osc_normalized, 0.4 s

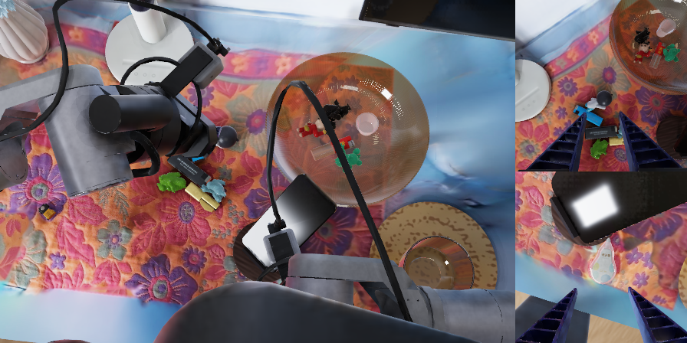R 164 -41 66, 9 6 -99, 54 -84 0, 68. L 387 161 151, 48 -26 -84, -47 -88 1, 45. Camera 141 16 878, 25 7 -97, 26 -97 0

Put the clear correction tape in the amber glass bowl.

[0.014, 0.012, -0.241, 0.005, 0.001, 0.000, -0.29, 0.000, 0.000, 0.000, 0.000, 0.000, 0.000, 0.13]
